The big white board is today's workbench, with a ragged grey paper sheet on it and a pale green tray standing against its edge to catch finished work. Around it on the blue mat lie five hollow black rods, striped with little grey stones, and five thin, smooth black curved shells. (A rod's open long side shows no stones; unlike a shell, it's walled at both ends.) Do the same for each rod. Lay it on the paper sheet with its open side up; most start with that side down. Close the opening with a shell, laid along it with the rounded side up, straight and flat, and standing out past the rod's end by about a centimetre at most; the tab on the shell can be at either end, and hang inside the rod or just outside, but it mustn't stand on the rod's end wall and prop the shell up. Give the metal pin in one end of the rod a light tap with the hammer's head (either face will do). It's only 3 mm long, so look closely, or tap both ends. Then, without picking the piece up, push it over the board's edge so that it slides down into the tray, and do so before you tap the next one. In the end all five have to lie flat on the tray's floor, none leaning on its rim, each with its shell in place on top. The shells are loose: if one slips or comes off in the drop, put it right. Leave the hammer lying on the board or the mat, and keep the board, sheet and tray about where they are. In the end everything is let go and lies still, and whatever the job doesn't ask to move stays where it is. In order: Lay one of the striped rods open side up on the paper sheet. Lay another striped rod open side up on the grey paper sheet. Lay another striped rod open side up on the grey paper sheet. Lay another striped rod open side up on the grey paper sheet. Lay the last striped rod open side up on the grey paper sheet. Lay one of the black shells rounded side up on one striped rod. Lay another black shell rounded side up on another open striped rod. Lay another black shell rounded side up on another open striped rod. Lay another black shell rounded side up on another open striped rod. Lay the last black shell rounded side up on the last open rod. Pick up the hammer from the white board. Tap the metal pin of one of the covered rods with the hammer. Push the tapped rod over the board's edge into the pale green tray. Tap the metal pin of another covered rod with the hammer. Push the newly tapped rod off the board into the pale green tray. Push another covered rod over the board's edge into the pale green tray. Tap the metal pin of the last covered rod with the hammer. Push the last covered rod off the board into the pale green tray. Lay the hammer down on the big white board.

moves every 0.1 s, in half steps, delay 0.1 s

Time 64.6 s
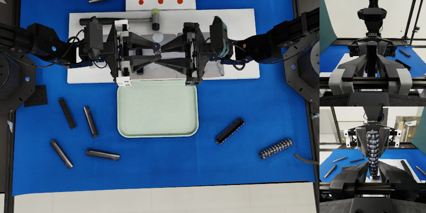C579 R499690317400500497497501600020 L501684317600501505505499400018

R502506496 L506498490502502498492
R502508496 L508496490502502498492
R502508496 L504500492
R502508496 L502498496500502500490
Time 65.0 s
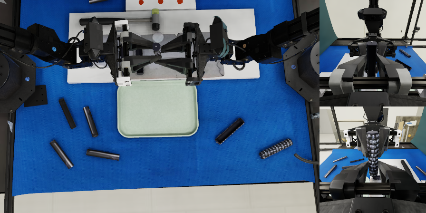C579 R499690317400500497497501600020 L501684317600501505505500400018

R502506496
R502506498 L502500496
R502506498 L504498496
R502506498 L502498496
